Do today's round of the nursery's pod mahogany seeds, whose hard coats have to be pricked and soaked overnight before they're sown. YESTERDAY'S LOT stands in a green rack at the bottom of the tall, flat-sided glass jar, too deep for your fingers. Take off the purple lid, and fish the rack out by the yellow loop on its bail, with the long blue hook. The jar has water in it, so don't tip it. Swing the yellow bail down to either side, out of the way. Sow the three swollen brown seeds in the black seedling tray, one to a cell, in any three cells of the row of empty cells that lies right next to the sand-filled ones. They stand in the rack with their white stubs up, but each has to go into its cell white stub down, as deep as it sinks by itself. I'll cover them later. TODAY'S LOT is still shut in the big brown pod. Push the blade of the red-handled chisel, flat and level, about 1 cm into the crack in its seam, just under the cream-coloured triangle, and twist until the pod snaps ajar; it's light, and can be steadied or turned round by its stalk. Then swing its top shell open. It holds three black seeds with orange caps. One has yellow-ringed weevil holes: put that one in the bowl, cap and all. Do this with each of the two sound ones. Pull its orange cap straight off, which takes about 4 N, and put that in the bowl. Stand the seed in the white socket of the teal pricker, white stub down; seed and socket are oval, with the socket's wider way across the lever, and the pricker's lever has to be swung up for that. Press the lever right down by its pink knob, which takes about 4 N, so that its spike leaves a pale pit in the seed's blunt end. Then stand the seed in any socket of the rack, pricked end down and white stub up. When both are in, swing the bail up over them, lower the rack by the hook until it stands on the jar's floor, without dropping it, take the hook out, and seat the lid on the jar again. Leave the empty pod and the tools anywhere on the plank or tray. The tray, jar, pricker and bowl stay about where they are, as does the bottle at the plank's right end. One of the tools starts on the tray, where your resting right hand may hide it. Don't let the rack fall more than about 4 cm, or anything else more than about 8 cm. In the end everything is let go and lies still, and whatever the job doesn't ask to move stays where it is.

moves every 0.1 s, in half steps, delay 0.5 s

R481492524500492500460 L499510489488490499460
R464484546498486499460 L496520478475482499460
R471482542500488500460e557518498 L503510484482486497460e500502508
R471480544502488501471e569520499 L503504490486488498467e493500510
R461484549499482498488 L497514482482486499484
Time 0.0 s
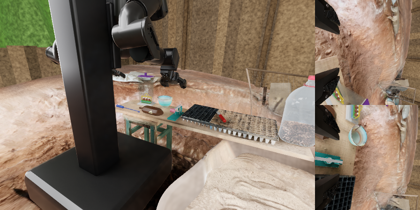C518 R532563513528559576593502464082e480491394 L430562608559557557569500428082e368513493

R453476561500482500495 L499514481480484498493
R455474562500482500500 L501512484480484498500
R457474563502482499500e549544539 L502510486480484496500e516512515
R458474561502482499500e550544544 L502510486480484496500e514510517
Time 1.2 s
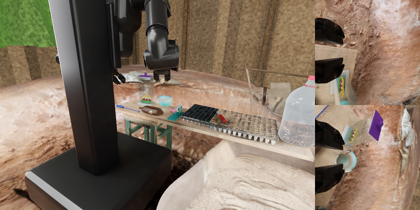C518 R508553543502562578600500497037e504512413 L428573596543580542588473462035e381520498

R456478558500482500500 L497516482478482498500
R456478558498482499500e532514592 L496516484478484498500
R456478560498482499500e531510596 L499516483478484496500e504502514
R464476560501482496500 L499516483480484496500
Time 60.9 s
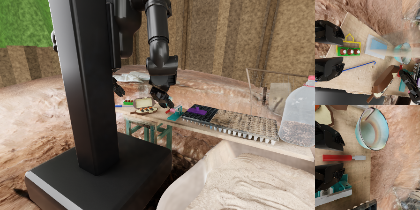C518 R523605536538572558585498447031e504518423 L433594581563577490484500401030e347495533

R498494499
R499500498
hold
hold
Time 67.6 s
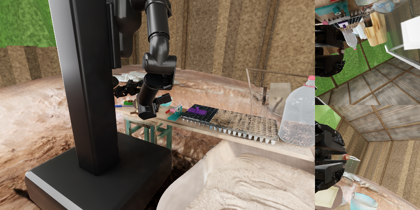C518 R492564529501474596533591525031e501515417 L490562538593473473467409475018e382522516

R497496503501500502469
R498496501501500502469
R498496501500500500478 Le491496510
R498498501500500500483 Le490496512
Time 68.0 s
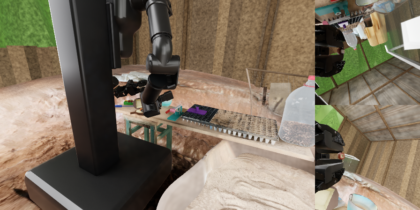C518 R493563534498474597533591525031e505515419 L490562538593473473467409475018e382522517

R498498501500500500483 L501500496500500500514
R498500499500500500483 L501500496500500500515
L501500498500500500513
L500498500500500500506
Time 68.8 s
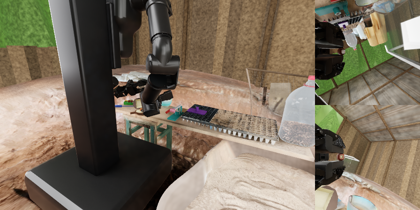C518 R493562535498474597533591525018e506515418 L490562538593473473467409475030e381521518

R557508477480500484490 L472518523522504510500
R565508475480500484490 L472518525524504511500
R561506476480502484490 L474516524524504511500
R562508474478502483490 L472516525526504512500
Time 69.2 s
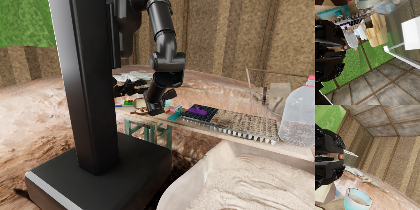C518 R501564532498483599539591516018e511511414 L483565541593476471468409472031e378520520

R561506476480500484490 L472516525522504510500
R560506478480500484490 L472516523522504510500
R563508477480500484490e541458481 L472518523525504514500
R557508477482500484490e534460485 L474516524524504511500
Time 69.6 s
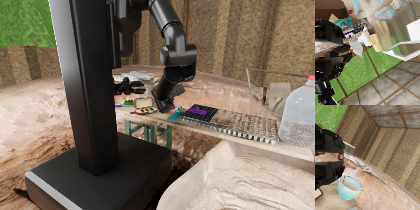C518 R512567528497499600549587502018e521505408 L478568545593488466474413459031e373518523

R561508476480502484490 L472516523522506510500
R564510475478502483490 L472518525523506513500
R559508477480500484490 L474514526524504511500
R557508477480500484490 L474514524524504511500
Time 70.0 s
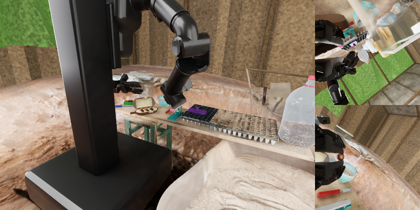C518 R523569523498513599557581490018e530497405 L473571549593500463479418447031e370515526

R562510474478500483490 L471518523524506511500
R559508477479500486490 L473516521522506510500
R559508477479500486490 L474516524522504510500
R562510474478500483490 L472516525524504511500
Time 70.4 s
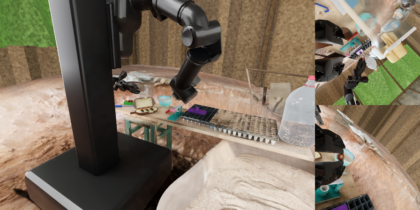C518 R537571517503530595567570476019e539487403 L467575555591516461484427433031e365512530

R559510477480500484490e529462508 L472516523522504510500
R559510477480500484490e528464510 L473516521524504511500
R564510475478500483490 L471518523525506514500
R560508478480500484490 L471516521522506510500
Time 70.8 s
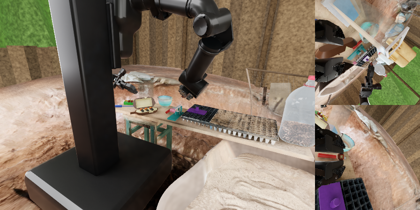C518 R548574513507542590573560467019e547480404 L463578558588528461486436424031e361509532

R557512477479500486490 L472516523522504510500
R560518474475500485490 L471518523523504513500
R558516479480500484490 L473514521522506510500
R559518477480500484490e509490511 L475514522522506510500
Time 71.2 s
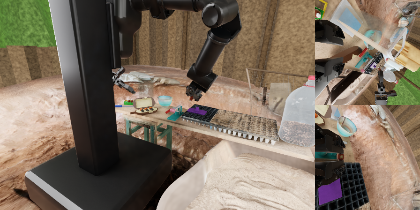C518 R562577507514557581580542457019e554471407 L456583564583544465489451413031e357506533

R564524475476502483490 L472518523524504511500
R562520480480502482490 L474516519522504510500
R553518484484500485490 L474516518520506510500
R548518485485500487490 L475512520520506510500
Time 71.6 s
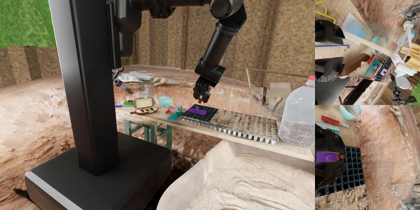C518 R572579502520566573583528452019e560465411 L452586568579554469489463408031e354503534

R542516485486500490490 L479512517516504509500
R534512489488502490490 L483510510512504508500
R522506496493502494490 L491506504507502504500
R508500502 L490506505509502505500e496500493
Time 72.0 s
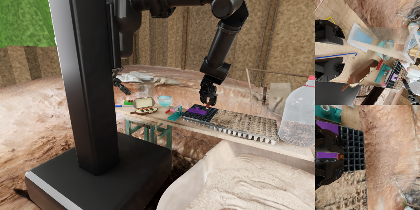C518 R584585497529574561585509448019e561465413 L446589574572565478488480403031e351499535

R504500501 L487508509511502505500
L489506509509502505500
L490506507509502505500
L489506509509502505500
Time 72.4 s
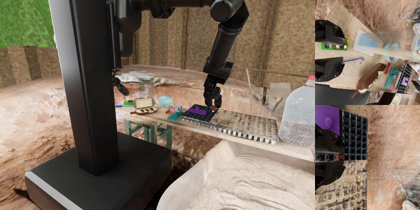C518 R590588494534577555585500447019e560466413 L443591577569570482487488402031e350498536

L488508505509502505500
L490508507509502505500
L494504500
hold
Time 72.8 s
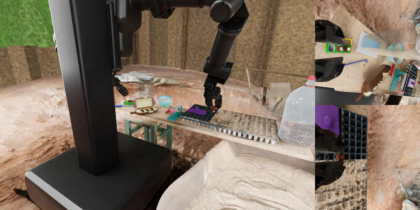C518 R591588494534577554585500447019e560467413 L441592579566574486486494401031e349497535

hold
hold
hold
hold
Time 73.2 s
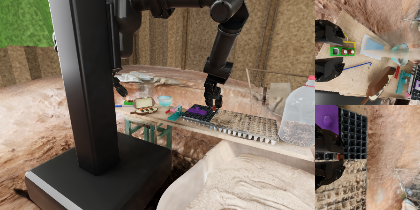C518 R591588494534577554585500447019e560467413 L439594580563577491485500401031e348496535

hold
R497516503 L511518497
R494532507 L522538496
R497534503 L524540495
R503528503 L520532497
R506528502 L516528501
R502530501 L515530500
R502518499500500500514 L510518501
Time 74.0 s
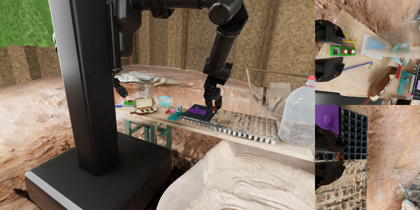C518 R590591495534577554585500447019e558470412 L440598580563577491485500401031e350498535

R500504500500500500511 L504506501
R500500500500500500509 L501498502501500498469
R500500500 L501500502500500500469
R492472498504500501500 L499502502500500500477
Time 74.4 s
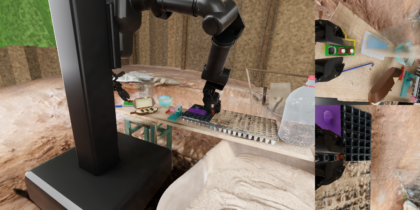C518 R591597495534577554585500447019e554477411 L443604579563577490485500401031e354503535

R485446496 L499502502500500500483
R460450507512498508500 L500484500500500500483
R434468520522498517500 L500466500500500500483
R443486511518500516500 L499466502
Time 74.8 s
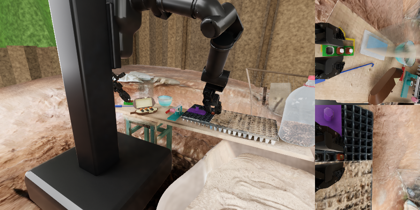C518 R591598495534577554585500447027e554478411 L444604579564577490485500401021e356504535

R448484514518500516500 L501462496496500499490
R441480523522500517500 L503450490492498498490
R444484519520500516500e474516476 L505450491493500496490
R443486517520500516500e468520474 L507462481486498492490
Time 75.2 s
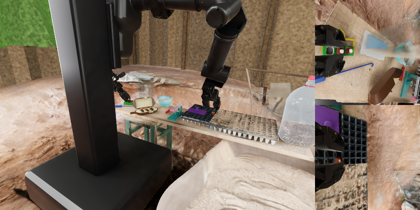C518 R586589496531574560585507447028e557471410 L444603579563577490485500401018e355503535

R440480520524500517500 L513468468479494488490
R445482517521500514500 L514474473480494490490
R443486517521500514500 L520478473478496490490
R436484521524498517500 L529476473475496486490
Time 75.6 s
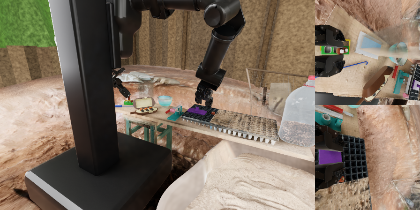C518 R574586500522567571583524450028e554472407 L444594578564576488485497401018e351499535

R447488518518500516500 L525480480479494488490
R451486519519500514500 L528480483481494488490
R441482525524500517500 L532480476477494487490
R447488518520500516500e453536489 L529482479479494488490
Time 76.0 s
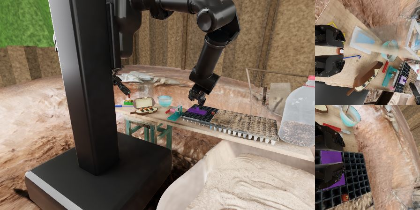C518 R561582505514556582579543457028e547477403 L447588572570568479488482402018e350499534

R449488519520502516500e453536491 L529482479478494490490
R444484521525502515500 L534480476476494489490
R447488518521500514500 L533480480481496488490e521522485
R447488518518500516500 L531482480479496488490e523524484
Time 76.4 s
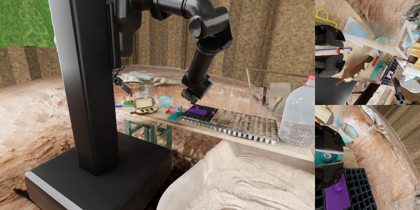C518 R548579509507543590574559466028e539483400 L453584567577557472490467406018e352502533

R444484521522500517500 L535480479475494486490
R446488520521500514500 L530482482479494488490
R449490519521500514500 L530482482481494488490
R444486521524500517500 L534480476476494489490
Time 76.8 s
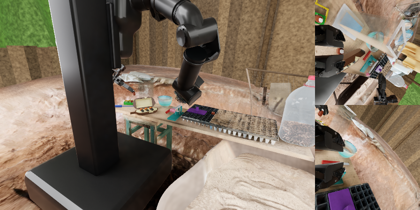C518 R538576513503531595567570475028e531490399 L458581562581548467490455411018e355505531

R447490518518500516500 L531482480478494490490
R449490519518502516500 L531482480479494488490
R444484521524500517500e441536523 L534480476475494486490
R446490520520500516500 L531482478479496488490
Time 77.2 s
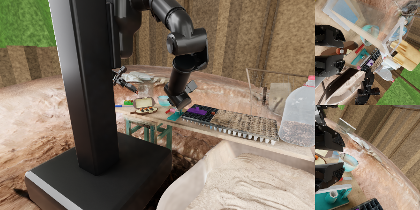C518 R525572517499514599558581489028e522497401 L464577558587534463489441420018e360509528

R451492519519500514500 L531482480479496488490
R444486521522500517500 L533480478477494487490
R446490520518500516500 L531482480478494490490
R447492518518500516500 L532480476477494487490
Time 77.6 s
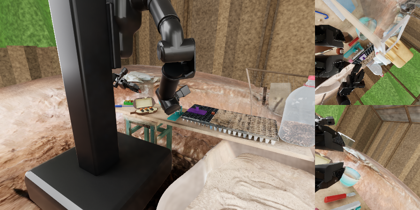C518 R512569522498497600547588504028e513504405 L471574553590520462487429430018e364512526

R444488519522500517500 L534478475473494486490
R451492517517500513500 L529484479478496490490
R481500507507500506500 L528484481480496490490
L530480482479494488490
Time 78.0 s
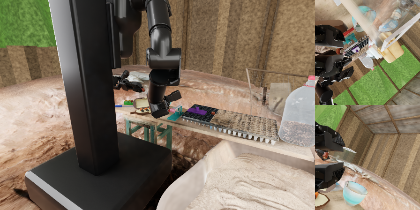C518 R502566525498483599538591516028e503510410 L476571549593509463484422440018e368515523

L529482479481494488490
Re518502501 L516490488488498492490
Re520502502 L512492489489498495490
L515490492489498495490
